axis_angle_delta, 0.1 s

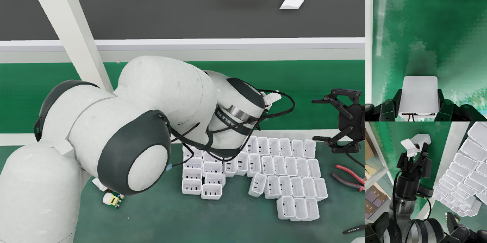R 391 -325 224, 31 78 -55, -83 -7 -56, 89. L 535 -256 30, 23 -60 -76, 92 38 -2, 55. Camera 71 1 951, 41 -1 -91, -2 -100 0

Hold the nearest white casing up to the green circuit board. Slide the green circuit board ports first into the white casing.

right position: 0.0 0.0 0.0; gripper: 8.9
left position: 0.2 0.0 -0.3; rotation: 0.51 -0.63 -0.59 1.2; gripper: 1.5
